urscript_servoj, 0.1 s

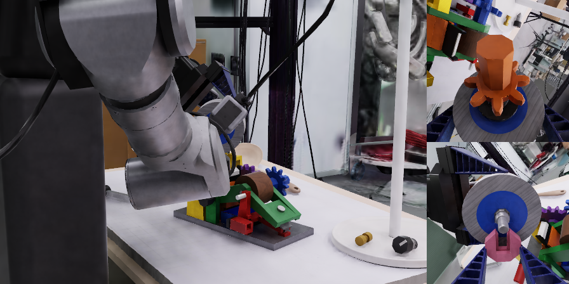R joints 8 -37 50 -89 4 -38 -38, 208 -2 161, 57 82 -2, 62 -44 -65, 41. L joints 0 42 -29 -120 71 44 29, 251 16 190, 26 -79 -56, 54 -37 76, 90. Camera -261 -909 385, 47 86 -21, 88 -48 0
servoj([0.1328, -0.6390, 0.8765, -1.5536, 0.0717, -0.6599, -0.6652]) # right
rq_move(154) # right
servoj([0.0076, 0.7380, -0.5066, -2.0949, 1.2473, 0.7751, 0.5005]) # left
rq_move(33) # left

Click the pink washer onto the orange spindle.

servoj([0.1282, -0.6530, 0.8752, -1.5775, 0.0672, -0.6444, -0.6565]) # right
rq_move(255) # right
rq_move(132) # left
